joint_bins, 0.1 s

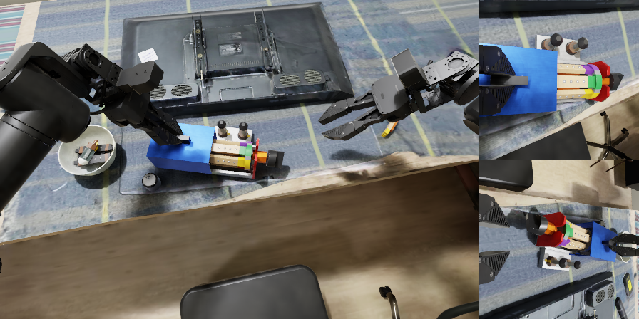R joints -73 -79 74 -103 -49 18 65, 458 -233 142, 6 72 -69, 100 -9 0, 31. L joints -85 44 -80 -81 21 20 -84, 506 133 124, -12 -44 -89, -96 29 -1, 12. Camera 184 30 691, 38 -7 -92, -17 -98 0

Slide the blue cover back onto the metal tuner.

128 128 128 128 128 128 128 77 128 126 128 123 129 134 130 0
